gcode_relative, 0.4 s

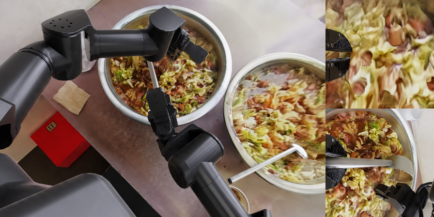R 355 197 200, 47 59 -66, 83 -55 10, 19. L 565 294 107, 21 6 -98, -97 -8 -22, 11. Camera 171 10 962, 21 19 -96, 67 -74 0

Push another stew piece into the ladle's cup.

T1 G91 G1 X-0.1 Y0.0 Z-0.3 A0.0 B0.0 C0.0 S0.0
T2 G91 G1 X1.2 Y40.2 Z-0.4 A1.9 B-3.9 C19.6 S10.9
